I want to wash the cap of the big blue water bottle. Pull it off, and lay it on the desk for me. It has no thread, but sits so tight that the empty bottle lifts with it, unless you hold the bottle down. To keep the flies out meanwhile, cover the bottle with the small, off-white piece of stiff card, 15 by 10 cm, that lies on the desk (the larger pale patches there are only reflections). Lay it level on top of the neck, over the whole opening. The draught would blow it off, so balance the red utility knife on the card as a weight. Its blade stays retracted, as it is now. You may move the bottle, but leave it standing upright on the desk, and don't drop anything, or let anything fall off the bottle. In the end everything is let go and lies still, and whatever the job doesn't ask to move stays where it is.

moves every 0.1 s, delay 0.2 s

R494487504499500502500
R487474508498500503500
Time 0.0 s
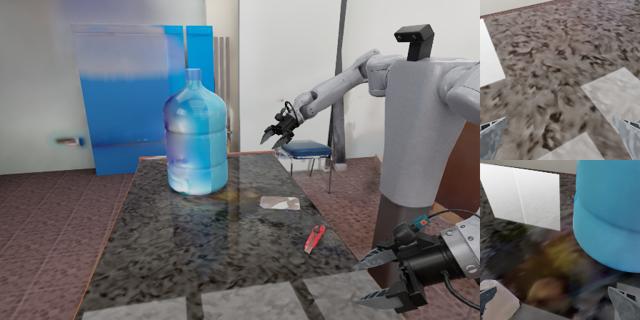C520 R530602553430558459451502587082e641523586 L555606359423560523528498596082e677559368

R479461514498501505500
R476454515498501506500
R475451516498501507500
R475451516497501507500
R473452515497501506500
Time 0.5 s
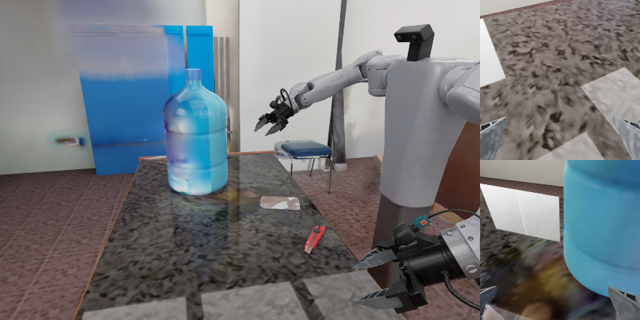C520 R521584558426551457450502587082e641524586 L555606359423560523528498596082e677559368

R470453513498500506500
R468454510498500507500
R466456509497500507500
R463458507497500506500
R461460506497500506500
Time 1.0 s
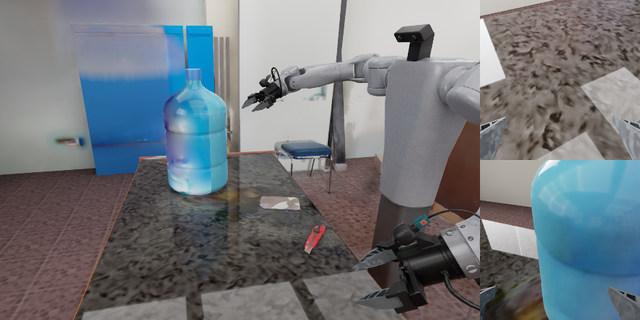C520 R507561565421541455451501587082e634526587 L555606359423560523528498596082e677559368

R459461503497500506500
R457463503498500506500
R456464501498499506500
R456465501497500505500
R461469501497500504500
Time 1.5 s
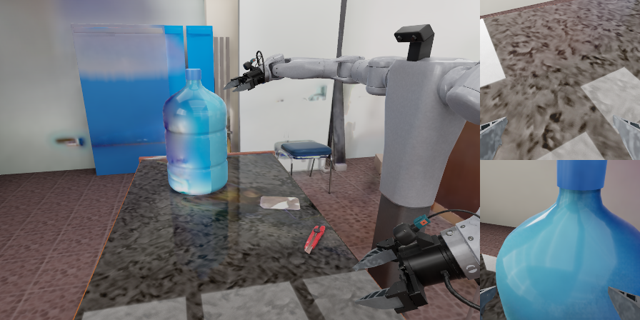C520 R487543569417531454452500587082e617527586 L555606359423560523528498596082e677559368

R467473499498499504500
R481485499
R493494498
hold
hold
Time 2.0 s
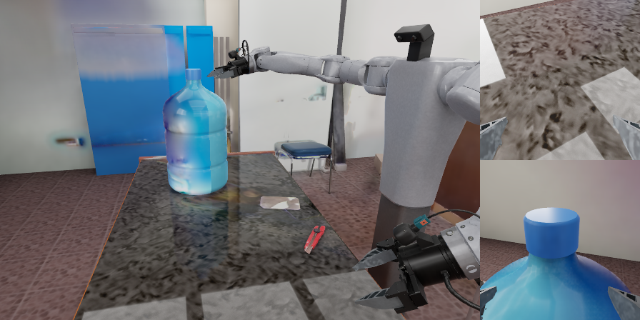C520 R474533569416526453451500587082e603527583 L555606359423560523528498596082e677559368

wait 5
R492503494
R483505488
R478507483
R477509483
R486507489
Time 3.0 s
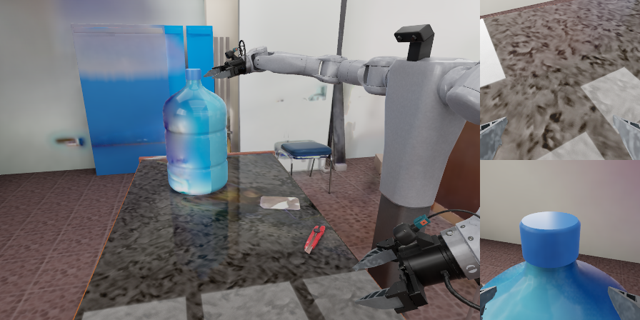C520 R468534566415526453452500587082e599527582 L555606359423560523528498596082e677559368

R488507491
R486506493
R486507491
R491505494
R493505496
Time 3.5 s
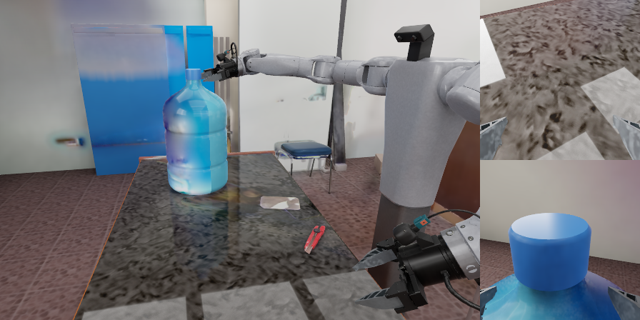C520 R461536561416526453451500587082e592527579 L555606359423560523528498596082e677559368

R493505496
R493505495
R494505496
R495504497
R495504498
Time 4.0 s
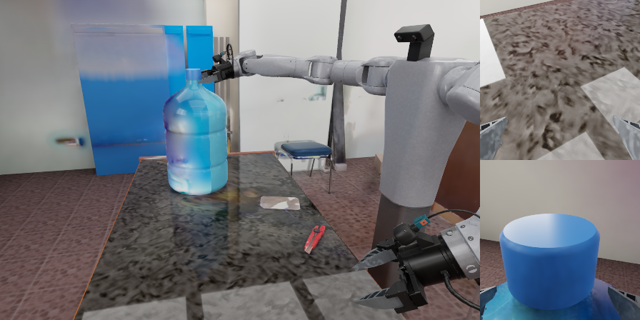C520 R458537560416526453451500587082e589527577 L555606359423560523528498596082e677559368

R495504497
R495504497
R497504498
R499503499
R500503500
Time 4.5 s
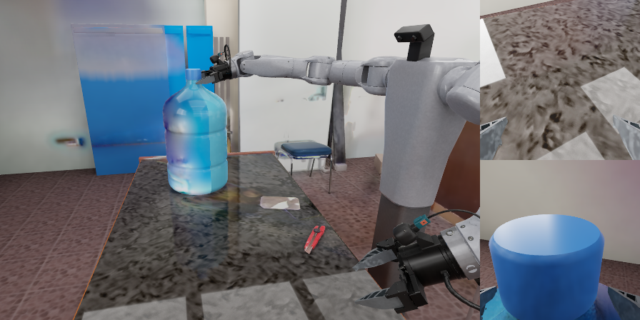C520 R456538558416526453451500587082e586527575 L555606359423560523528498596082e677559368

R500503500
R500503500
hold
hold
hold
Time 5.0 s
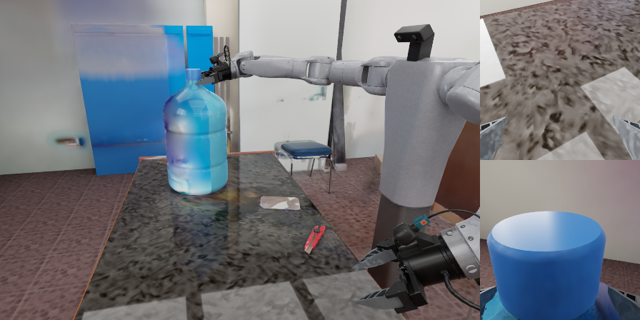C520 R456538558416526453451500587082e586527575 L555606359423560523528498596082e677559368

hold
R500500500500500500460 L491495509500502501500
R500500500500500500460 L482490518501505501500
R500500500500500500460 L477486524501507502500
R500500500500501500460 L476486523501506502500
R500500500500501500460 L477487524501506501500
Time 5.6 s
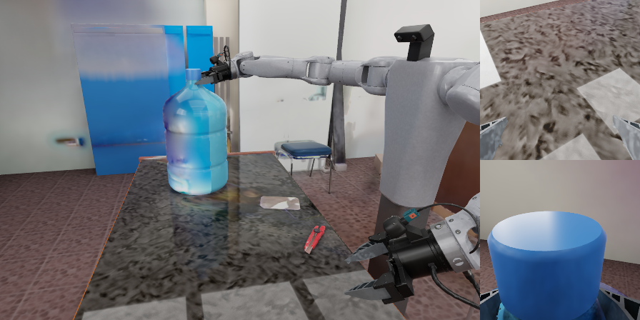C520 R456538558416526453451500587062e586528575 L550603364424559528533498594082e673559366

R501501500500500500460 L477486524500506502500
R501501500500500500460 L476486524501506502500
R501501500500500500460 L476487524501507502500
R500499500 L476487522500507502500
R500497500 L477486522501506502500
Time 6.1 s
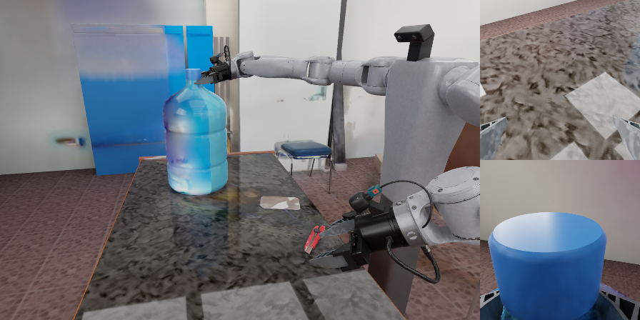C520 R456538558415525453452500588058e586527575 L538597376426556537543497590082e663558359

R500494500 L477486523501506501500
R500491500 L477486522500506501500
R500492500 L486491512500504501500
R499490500 L488492511500503501500
R499488500 L486493513501503501500
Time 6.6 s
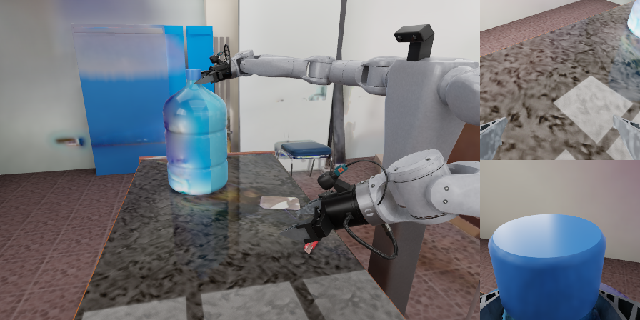C520 R456537558416527453452501588056e586527575 L528591387429554545551497586082e651555354

R499487500 L485491513500504502500
R499487499 L491494508
R499488498 L493494507
R499488498 L493496507500502500500
R499488498 L493495507
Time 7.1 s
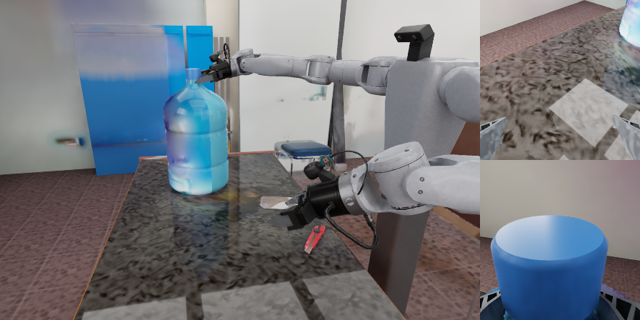C520 R456537559416528454452501588055e586527575 L523588392430553548555497584082e645554353

R499488498 L493496504
R499488498 L495497504501501501500
R500491498 L496498504
R500493499 L496499504
R500495501 L496498504500501500500
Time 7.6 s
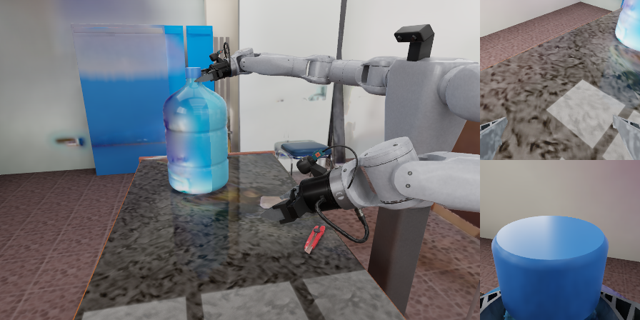C520 R456536558416527453452500588055e586526575 L520586395431551550557497582082e642555353

R500497502 L496498503
R500498501 L497499501
hold
hold
hold
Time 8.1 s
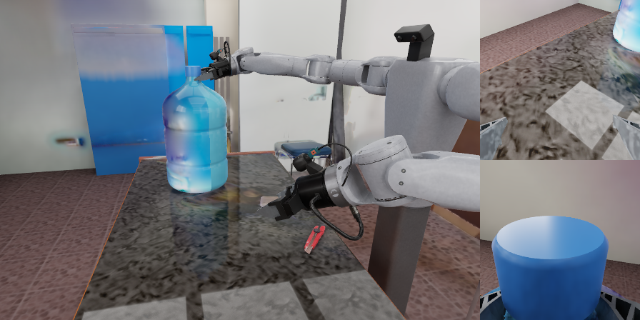C520 R456534558415526453452500588055e586526575 L518586396431551551558497582082e639556353

hold
R501499496 L495492508500503500500
R503498491500498500490 L490484515499506500500
R505498484500497500490 L486478518499506501500
R506498481500497499490 L485477518500506502500
R508499475500495499490 L486477519500506502500
R509499471500495500490 L486478518500506501500
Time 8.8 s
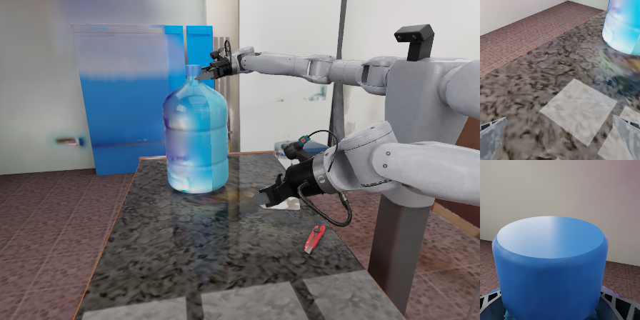C520 R457533553417526451449500586054e587526576 L514579402436552556565497576082e631557354

R510500468500494500490 L486477519500507501500
R511502466501494500490 L485477518500506501500
R510503467501494499490 L485477519500506501500
R511503466500494499490 L486478519500506501500
R511502466500494499490 L487478519500506501500
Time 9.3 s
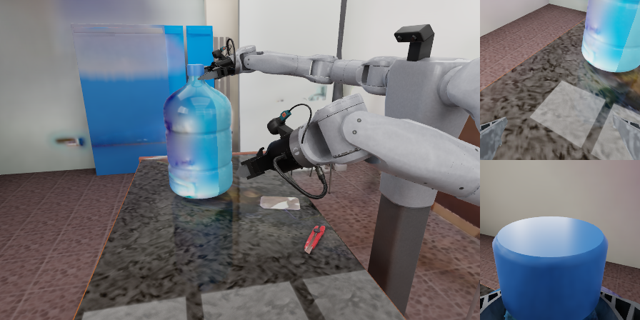C520 R462532537422526443441500580054e589526577 L508569412443552563573498568082e618557357

R511503465500494499490 L487478519499505501500e475487505
R510503466501494500490 L487478520499505501500e475485505
R511503465501494500490 L488478520500505501500
R510503465500494500490 L489478520500505500500
R511503464500493499490 L490478520499505500500
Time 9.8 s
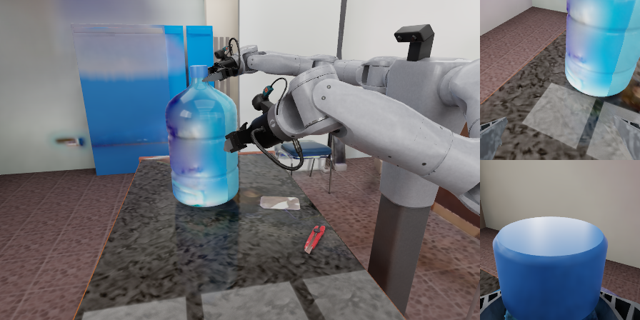C520 R467532521428526435433500574054e589526577 L502559422448552568579499561082e605553361

R511503464501493499490 L490478521500504501500
R510502464501494500490 L490478521500504501500
R510501464500494500490 L491479521500504500500
R511502464500494500490 L491478521500503500500
R511503464500493500490 L492479522500503501500e483482509
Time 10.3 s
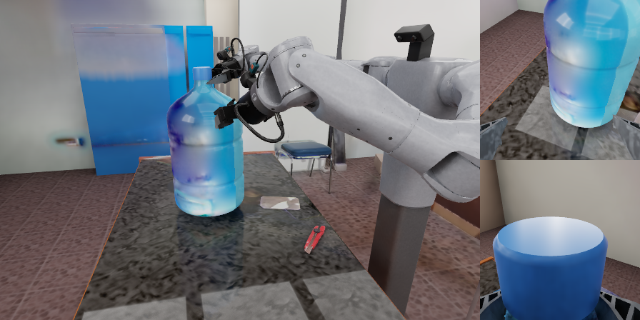C520 R472532504436526428425500567054e587527575 L497549432454553572584499555082e594547366

R511504464500493500490 L493479523500503501500e485481509
R511505466500494500490 L494480521499503501500
R510506468501495499490 L494479522
R508507474501495499490 L494480522500502500500
R507507477501496499490 L495480523
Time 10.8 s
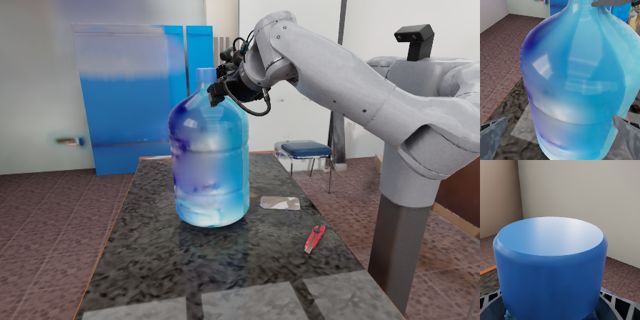C520 R477533488443525422419500559054e583527573 L494539443457553573586499551082e586539372

R505509483501497500490 L495480523500502500500
R504510487 L495479523e488480513
R503511493 L495479523499502501500e489479513
R501510496 L495480522
R500508498 L497488514
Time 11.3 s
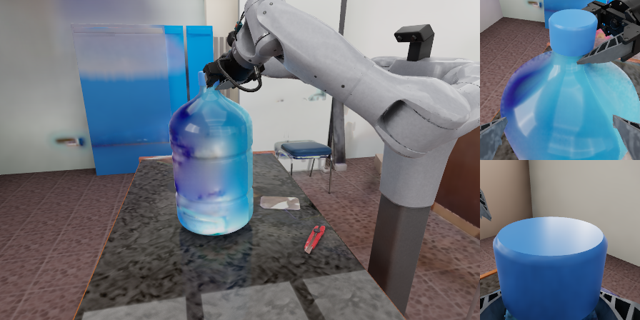C520 R480535480447525419417500555054e581527571 L491529454460553575588500548082e579532379

R500508499 L498490511
R500508500 L497489512500501500500
R500508500 L497487514e495483508
R500506500 L498492508e499486503
R500506500 L498495505
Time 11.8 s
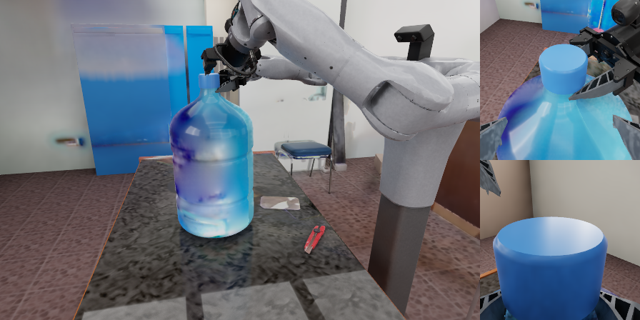C520 R480536480447525419417500555054e581527571 L490522462461553576589499546082e576527384

R500506500 L498494506
R500505499 L499494507
R500504500 L499495506
R500504500 L499496505500501500500e500489502
R500504500 L499496504e501488501
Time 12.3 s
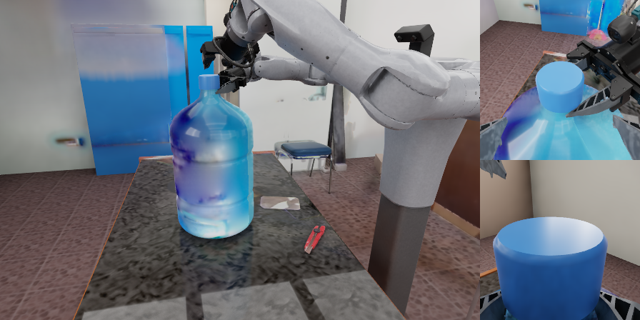C520 R480537480447525419416500555054e581528571 L489520465461553575589500546082e575522386

R500505500 L497496501
R500505500 L498496503
R500504500 L500497504
R500504500 L500499502
R500504501 Le501495499
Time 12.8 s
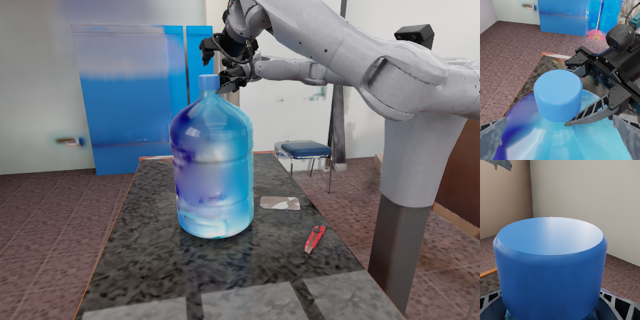C520 R480537480447525419416500555054e581528571 L489518467461553575589500546082e575519387

R500504501 Le501495499
R500504500 L499499498
R500504500
R500503501
R500503501
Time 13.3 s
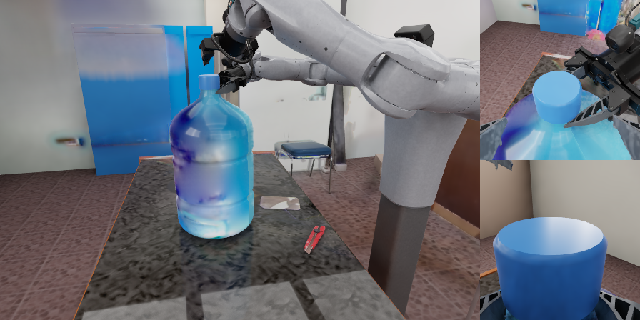C520 R480537480447525419416500555054e581528571 L489518467461553575589500546082e575518387

R500503500
R500503500
R500503501
R500503501
R500503500
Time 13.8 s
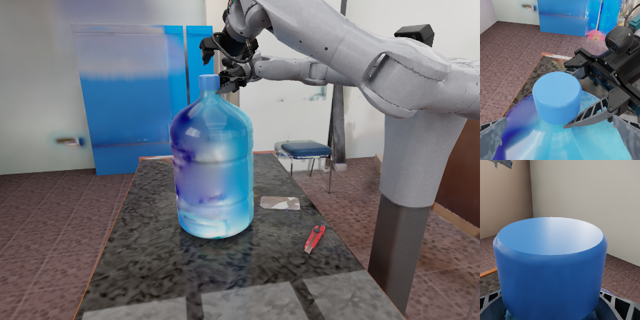C520 R480537480447525419416499555054e581528571 L489518467461553575589500545082e574518388

R500503500
R500503501 L495506508
R500502501 L491511515
R500502500 L490517522
R500502500 L489518521
R500502501 L494512514
R500502501 L496510512
R500502500 L494510512e497496509
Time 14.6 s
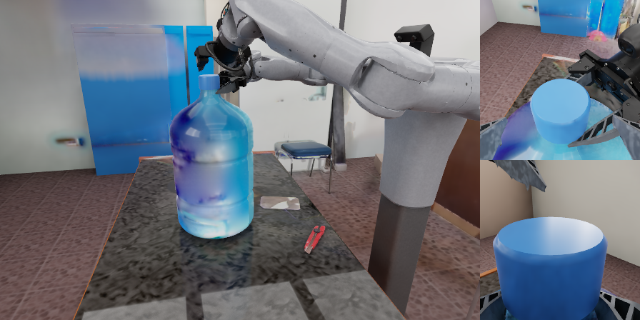C520 R480537480447525419416499555054e581528571 L484523475461553575589500546082e572519393

L494511514e497496510
R500502501 L496507507
L498505507
L497505507
L498506508
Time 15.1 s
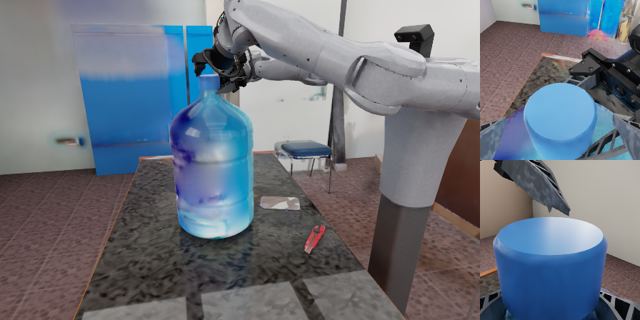C520 R480537480447525419416499555054e581528571 L482526479461553575589501546082e571519397

L498506506
L498506505
L498506505
L498505505e499495504
L498505505e500495504
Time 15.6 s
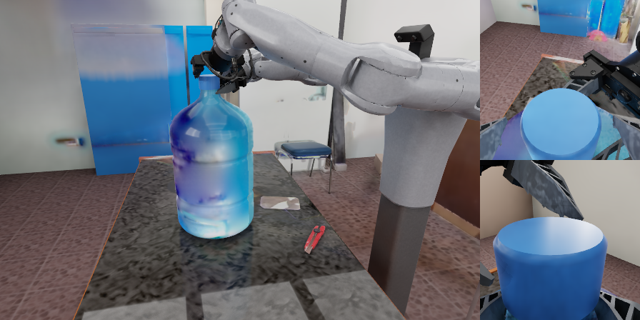C520 R480537480447525419416499555054e581528571 L480528482461553576589500546082e570519399

L499503502
L501501502
hold
hold
hold
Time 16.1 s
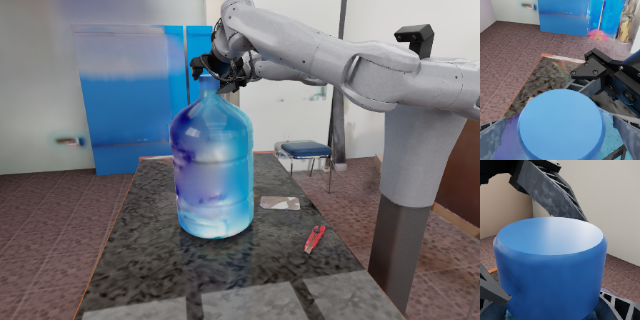C520 R480537480447525419416499555054e581528571 L480529483461553575589500546082e570518400

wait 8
L500500500500500500460
L500500500500500500460
R500501500 L500500500500500500460
L500500500500501500460
L500500500500501500460
L500499500500500500460
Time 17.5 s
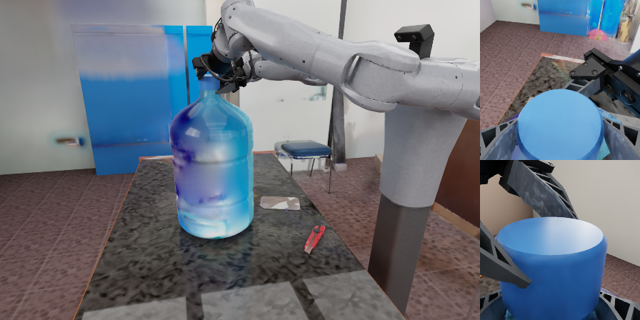C520 R480537480447525419416499555054e581528571 L480529483461553576589500545059e570518400

L500498500
L500497500
L500492500
L500487500e501486504
L500479501e502482505
